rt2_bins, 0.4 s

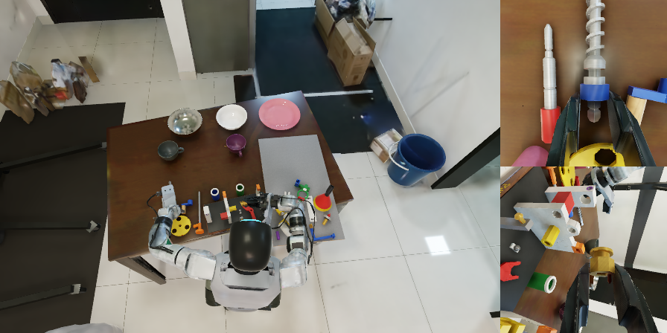R 288 26 172, 8 95 -29, 11 28 95, 23. L 303 351 13, 47 18 -86, 33 -94 -2, 26. Camera -181 -16 1235, 51 3 -86, 7 -100 0

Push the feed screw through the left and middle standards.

0 135 127 113 121 172 116 222 122 128 153 148 119 109 212
